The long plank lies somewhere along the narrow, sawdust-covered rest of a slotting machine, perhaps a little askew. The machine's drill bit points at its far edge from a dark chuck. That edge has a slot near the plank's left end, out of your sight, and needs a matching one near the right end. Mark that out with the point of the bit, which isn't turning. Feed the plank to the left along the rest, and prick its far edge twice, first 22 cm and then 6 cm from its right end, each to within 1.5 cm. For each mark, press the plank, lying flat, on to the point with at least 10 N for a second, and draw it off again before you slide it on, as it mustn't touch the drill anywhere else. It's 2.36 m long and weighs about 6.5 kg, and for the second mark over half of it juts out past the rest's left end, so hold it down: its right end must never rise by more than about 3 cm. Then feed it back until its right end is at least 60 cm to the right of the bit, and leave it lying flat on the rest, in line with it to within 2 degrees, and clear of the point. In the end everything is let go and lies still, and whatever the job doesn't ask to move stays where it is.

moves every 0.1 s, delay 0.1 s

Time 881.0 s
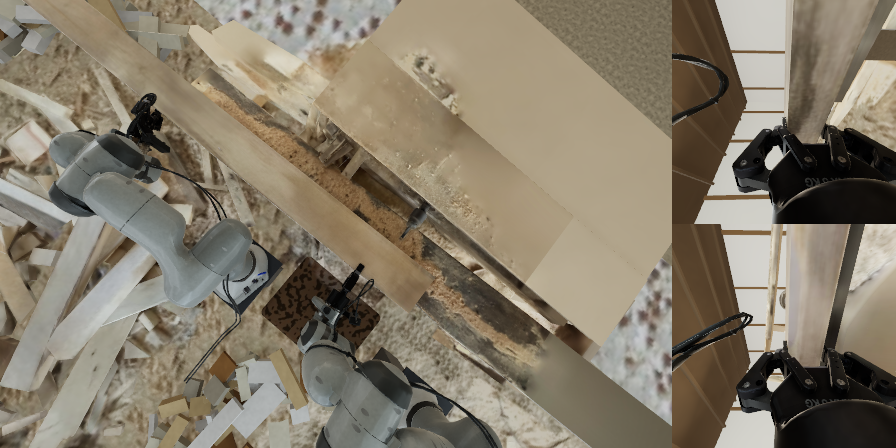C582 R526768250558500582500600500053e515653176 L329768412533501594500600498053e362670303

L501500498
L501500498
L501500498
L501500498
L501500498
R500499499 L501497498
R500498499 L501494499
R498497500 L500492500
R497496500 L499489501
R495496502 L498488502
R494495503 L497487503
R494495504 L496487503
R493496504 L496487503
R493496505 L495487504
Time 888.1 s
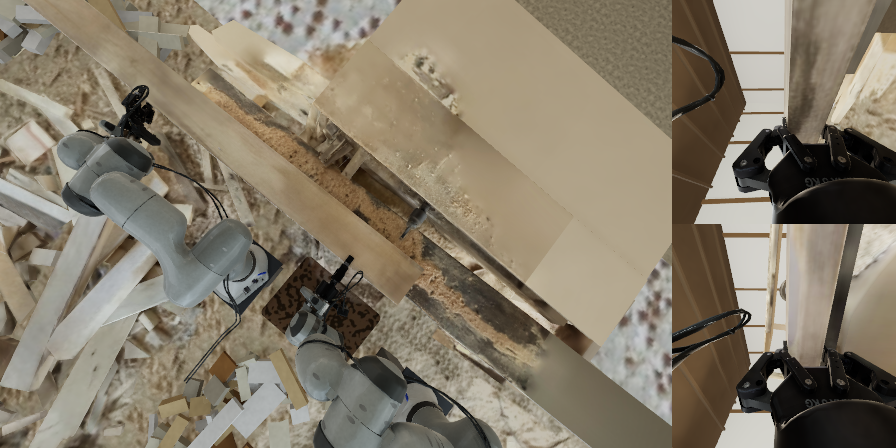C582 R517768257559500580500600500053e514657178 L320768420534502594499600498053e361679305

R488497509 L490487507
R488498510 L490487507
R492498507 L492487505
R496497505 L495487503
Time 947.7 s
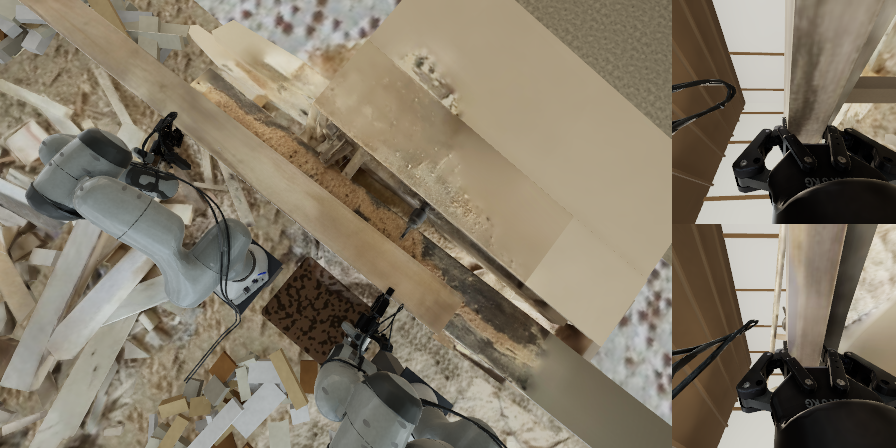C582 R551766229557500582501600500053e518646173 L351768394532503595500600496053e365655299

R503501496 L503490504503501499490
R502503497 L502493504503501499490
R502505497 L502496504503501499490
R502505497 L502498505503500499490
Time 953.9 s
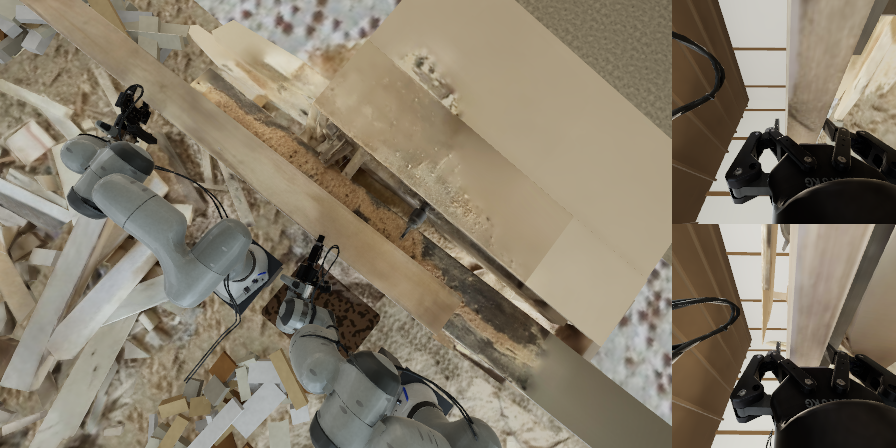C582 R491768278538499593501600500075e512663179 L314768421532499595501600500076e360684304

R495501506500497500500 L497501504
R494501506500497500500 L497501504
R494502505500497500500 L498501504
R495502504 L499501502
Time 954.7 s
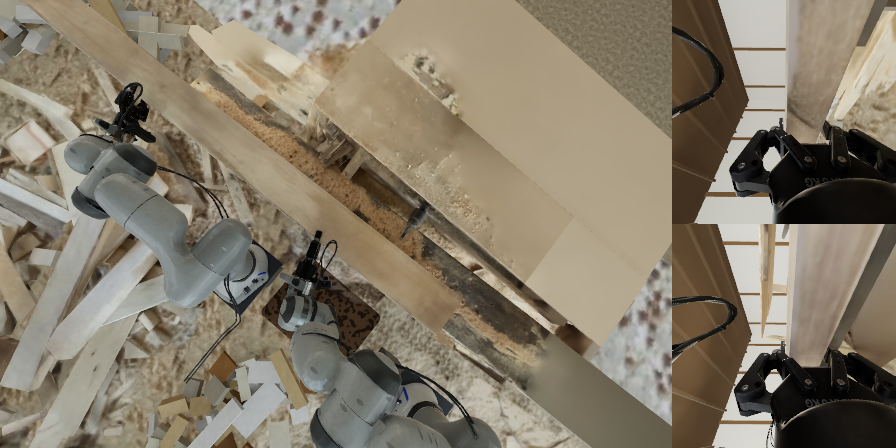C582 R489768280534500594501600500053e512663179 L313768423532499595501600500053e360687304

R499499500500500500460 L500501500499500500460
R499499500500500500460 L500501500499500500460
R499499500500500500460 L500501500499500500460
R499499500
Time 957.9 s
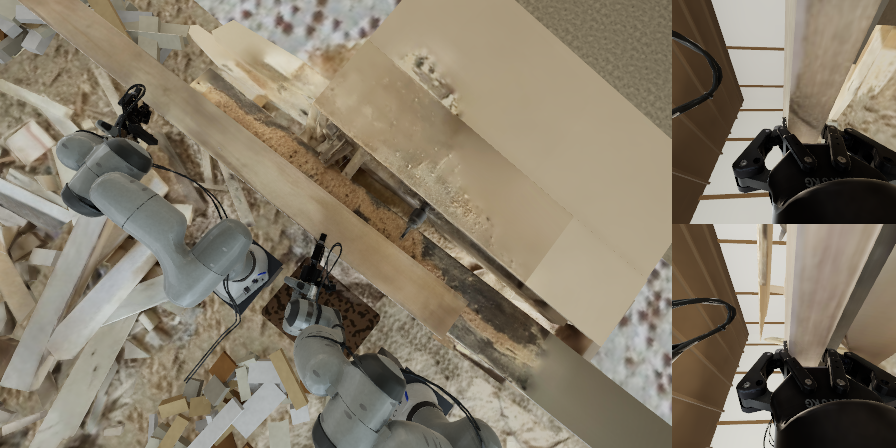C582 R493768277533502594500600497053e513659178 L317768419532504595500600496053e361679304

R508491496503501499490 L508486499504501499490
R507491496503501499490 L507486499504501499490
R507490496503500499490 L507486499505501499490
R507491496 L508486499505502499490
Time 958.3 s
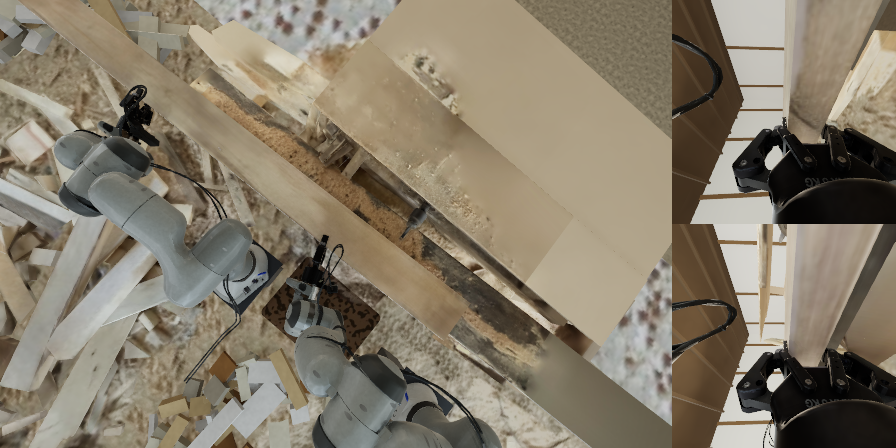C582 R495768276533502594500600498053e513658178 L318768418531504595500600495053e361677304

R507491496 L508485499505502499490
R507491496503501499490 L508486499504501499490
R508491495503501499490 L509486499504501499490
R508490496503501499490 L508486499504501499490
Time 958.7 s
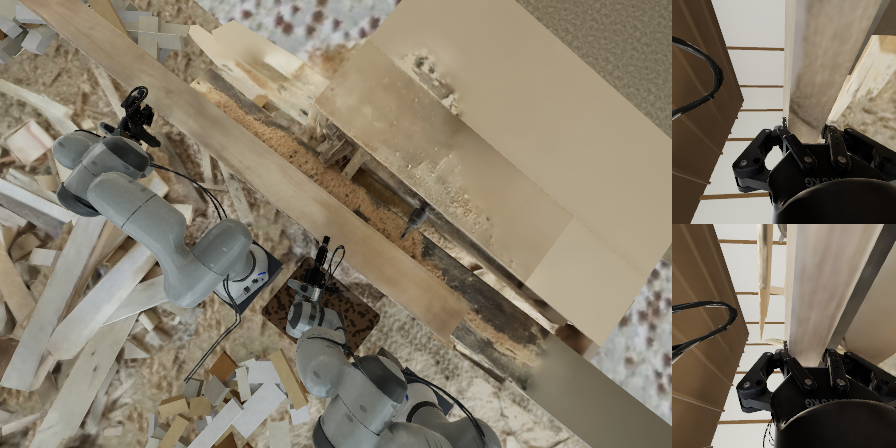C582 R496768275533502594500600498053e514658178 L320768417532504595500600495053e361676304

R507490496 L508486499505502499490
R507490496 L508486499505502499490
R508491496 L508485499505501499490
R508491495 L509486499504501499490
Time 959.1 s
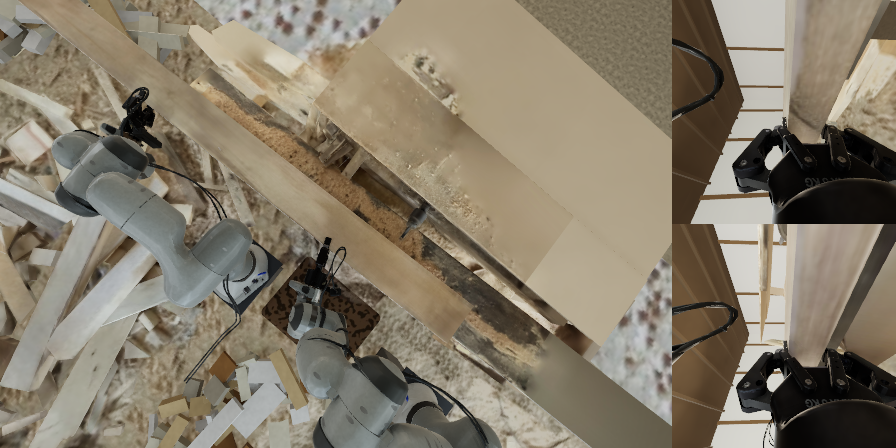C582 R497768274533502594500600498053e514657178 L321768416532504595500600496053e361675304

R508491496 L508486499504501499490
R507490496 L508486499504501499490
R507490496 L508486499504501499490
R507490496 L508485499505501499490
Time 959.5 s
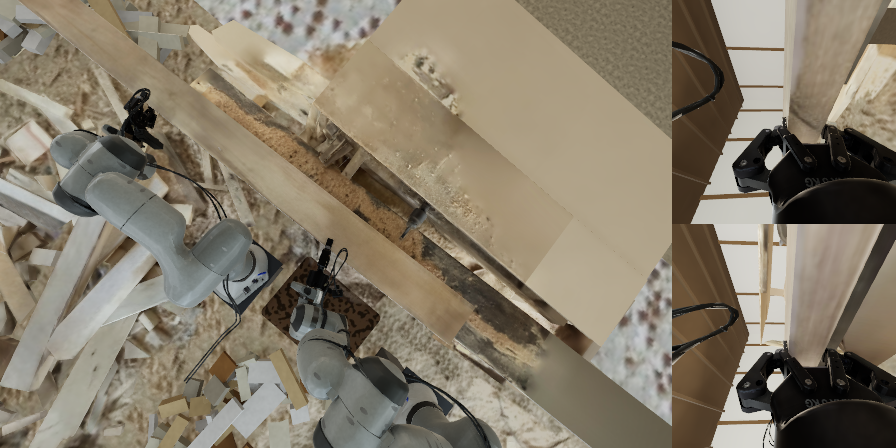C582 R499768272533502594500600498053e514656178 L323768415532504595500600495053e361673304

R507490496 L508486499505502499490
R507490496 L508485500505502499490
R507490496 L508485499504501499490
R508491495 L509486499504501499490
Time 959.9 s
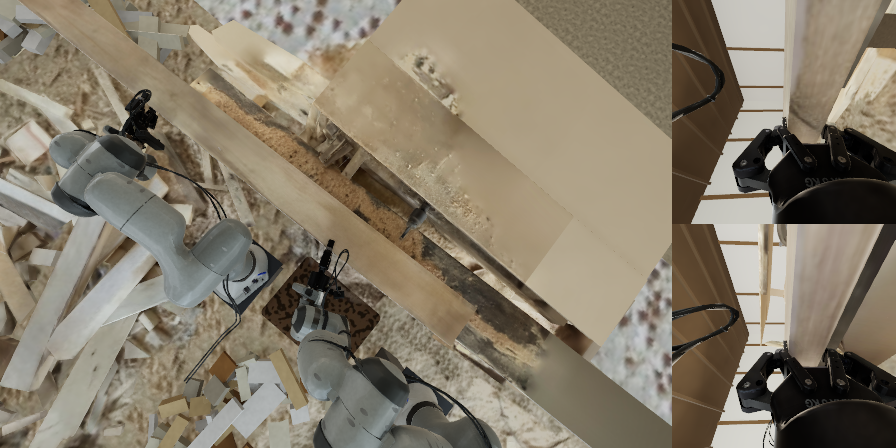C582 R500768271533502594500600498053e514656177 L324768414532504595500600495053e361672303

R508490496 L508486499504501499490
R507490496 L508485500505501499490
R507490496 L508485500505501499490
R507490496 L508485499505501499490
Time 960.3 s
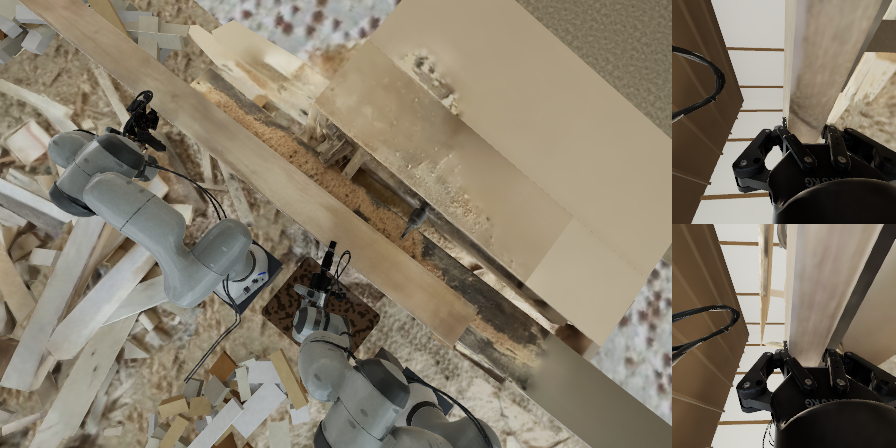C582 R502768270533502594500600498053e514655177 L325768413532504595500600495053e362671303

R507490496 L508485499504501499490
R507490496 L508485499504502499490
R507490496 L508486499504502499490
R507490496 L508485500505502499490
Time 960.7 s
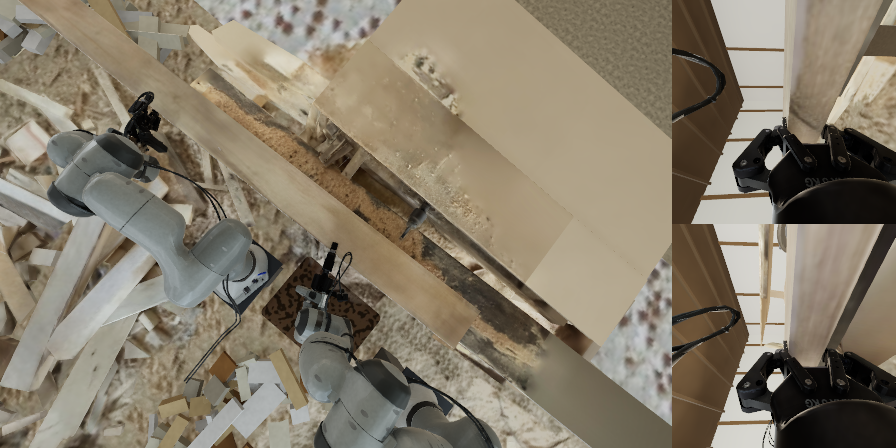C582 R503768269533502594500600498053e514655177 L327768412532504595500600495053e362669303

R507490496 L508485499505501499490
R508490496 L509485499504501499490
R508490496 L508485499504501499490
R507489496 L508486500504501499490
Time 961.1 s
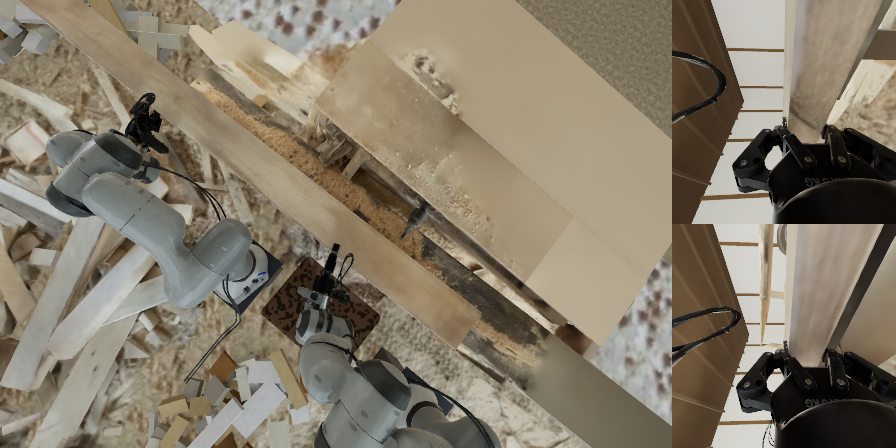C582 R504768268533502594500600498053e515654177 L328768411532504595500600495053e362668303

R506489496 L508485500505501499490
R507490496 L508485500505501499490
R507490496 L508485500505501499490
R507490496 L508485500504501499490
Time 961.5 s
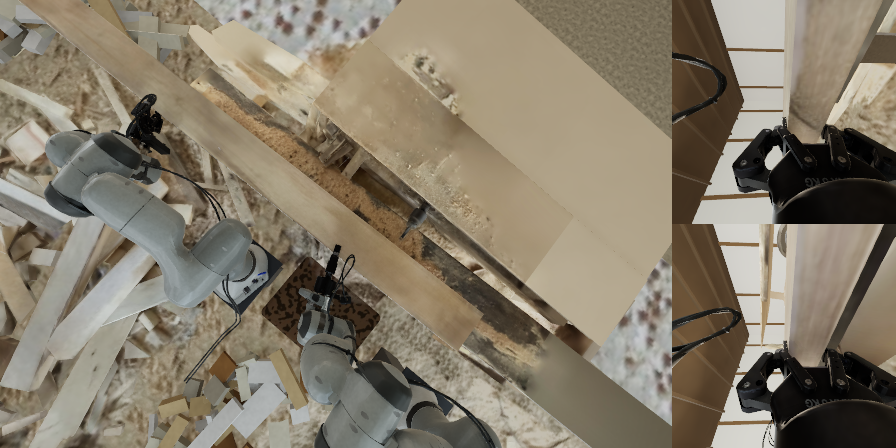C582 R506768267533502594500600498053e515653176 L330768410532504595500600496053e362667302

R507489496 L508485500504501499490
R507489496 L508485499504501499490
R507489496 L508485500505501499490
R507490496 L508485500505501499490
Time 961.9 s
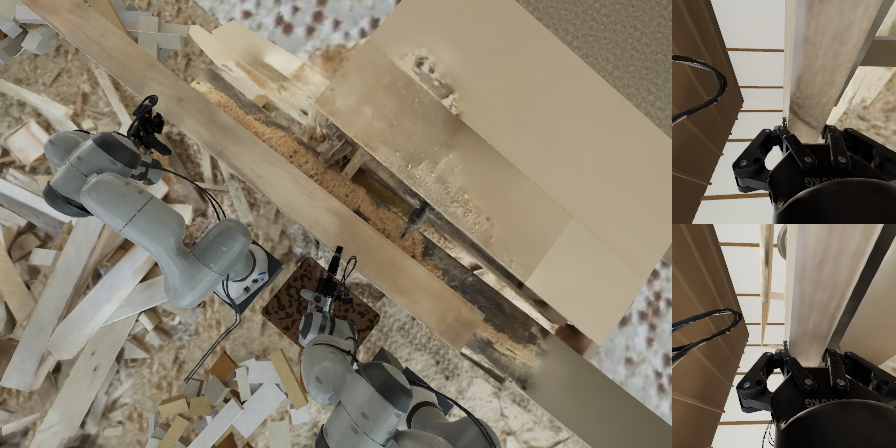C582 R507768266533502594500600497053e515653176 L331768409532504595500600495053e362666302

R507490496 L508485500505501499490
R507489496 L508485500504501499490
R507489496503501499490 L508485500504501499490
R507489496503501499490 L508485500504501499490
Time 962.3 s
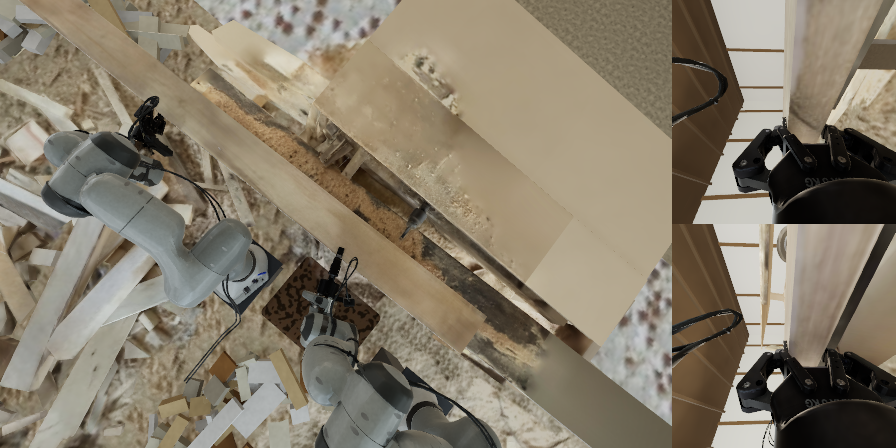C582 R508768265533502594500600497053e515653176 L333768408532504595500600495053e363665302

R507489496503500499490 L508485500505501499490
R507489496503500500490 L508485499505502499490
R507489496503500499490 L508485500505501499490
R507489496503501499490 L508485500504501499490
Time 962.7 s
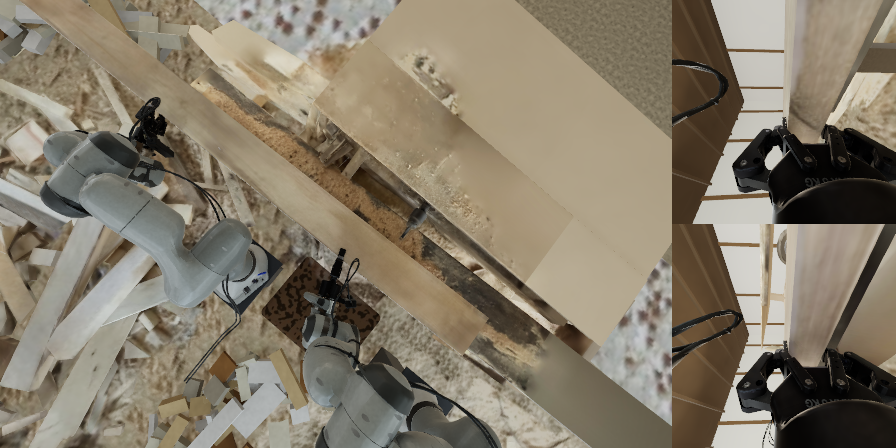C582 R510768264533503594500600497053e515652176 L334768407532504595500600496053e363664302

R508490496503501499490 L508485500504501499490
R507489496503501499490 L508485500504501499490
R507489496503501499490 L508485500505501499490
R507489496503501499490 L508485500505501499490
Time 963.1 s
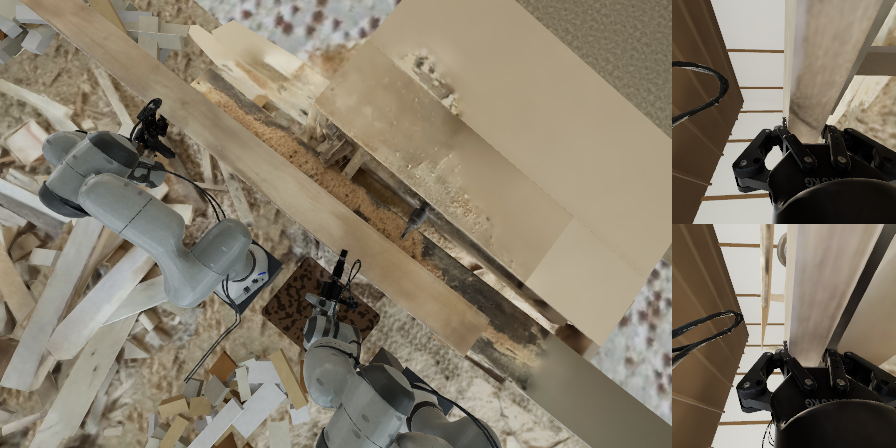C582 R511768263533503594500600497053e515651176 L335768406532504595500600495053e363663301

R503489498503501499490 L505485501505501499490
R499489500503500499490 L502485503504501499490
R499491501503500499490 L501488504504501499490
R499492502503500499490 L501491504504501499490
R498494502503500499490 L501494504504501499490
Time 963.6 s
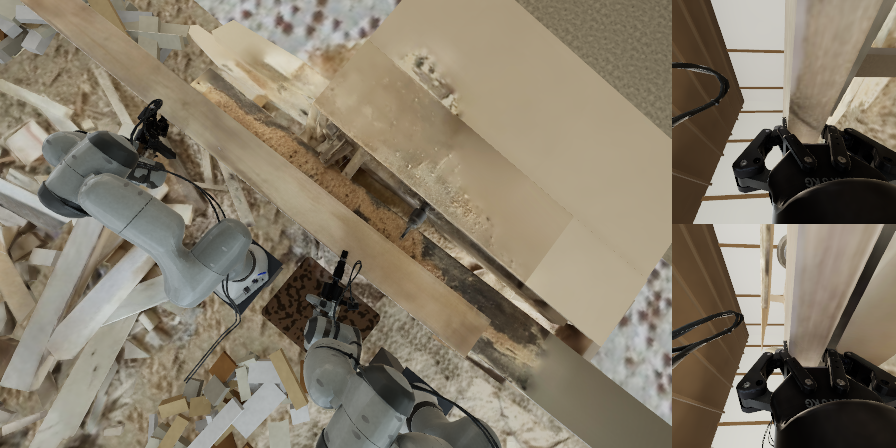C582 R511768262533503594500600497053e515652175 L336768405532504595500600496053e363664301

R498495502503500499490 L500497504504501499490
R498496503503500499490 L500499505504501499490
R498496503 L500499505503500499490
R498496503 L500499505
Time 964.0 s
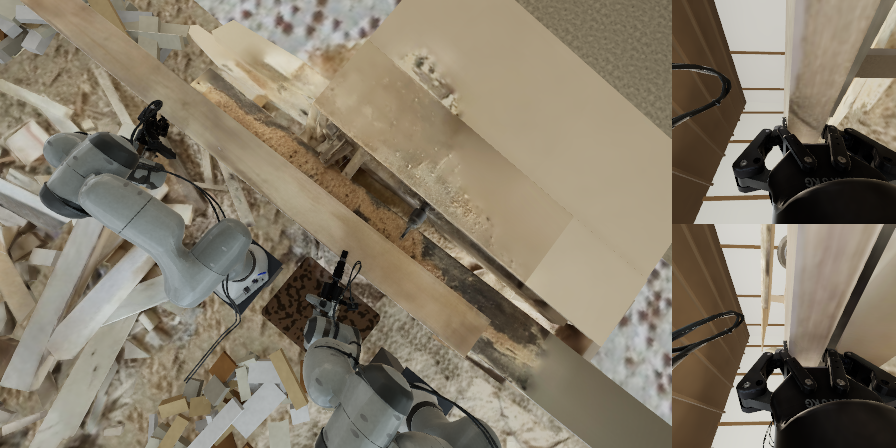C582 R511769262534501594501600498053e515652175 L336768405533502594501600498053e362665301

R498496503 L500499504
R498496503 L500499505
R498496503 L500499505
R498496503 L500499505
R498496503 L500499504
R498496503 L500499505
R498496503 L500499505
R498496503 L500499505
R498496503 L500499505
R498496503 L500499504
R498496503 L500499505
R498494503 L500496504
R499492503 L500493503
R500491501 L501490502
R502490500 L502488501
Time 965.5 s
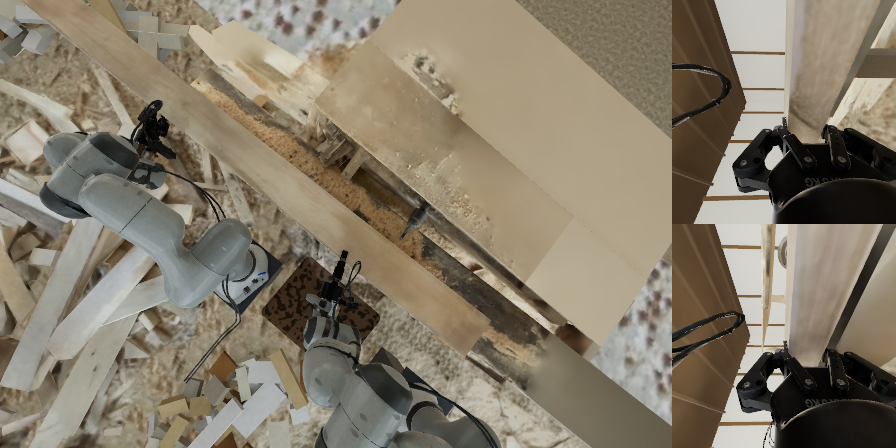C582 R511768262534501594501600498053e515652175 L336768405533502594501600497053e362664301

R504489499 L503487500
R505488497 L505485498503501500490
R506489496 L505486498504501500490
R505490496 L505486498504501500490
